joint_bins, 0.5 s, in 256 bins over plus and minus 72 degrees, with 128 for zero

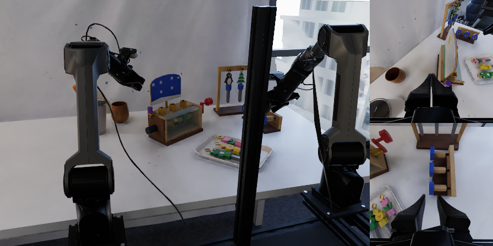R joints -21 105 -65 33 33 -45, 433 -332 109, 50 16 -85, 15 -98 -10, 27. L joints -5 120 -104 -48 54 71, 526 155 200, 44 -58 -69, -80 -60 -1, 0. Camera -578 232 528, 90 -20 -40, -22 -98 0

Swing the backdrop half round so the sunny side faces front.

128 128 128 128 128 128 68 118 138 107 145 134 103 0
